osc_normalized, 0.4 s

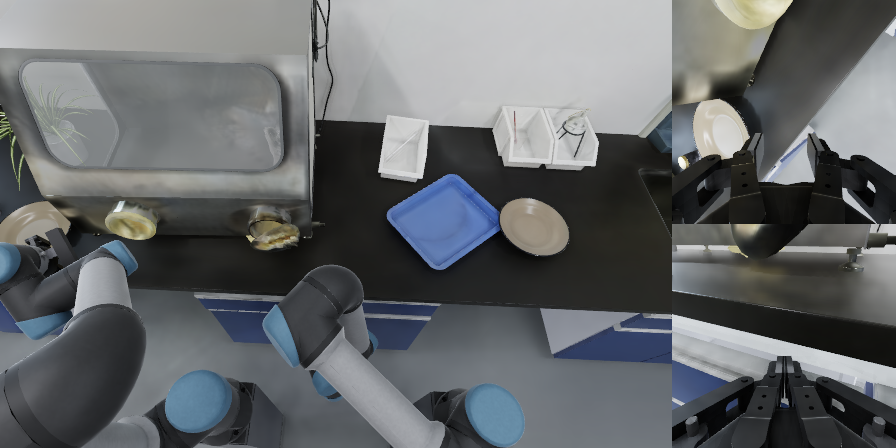R 328 155 -61, 88 41 -25, 42 -91 0, 1. L 298 724 202, 42 27 -87, -71 -50 -50, 40. Camera -98 38 1069, 53 0 -85, 4 -100 2

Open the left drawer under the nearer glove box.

[-0.157, 0.002, 0.003, -0.022, 0.056, -0.005, 1.00, 0.068, 0.610, -0.309, 0.157, -0.258, -0.158, 0.06]
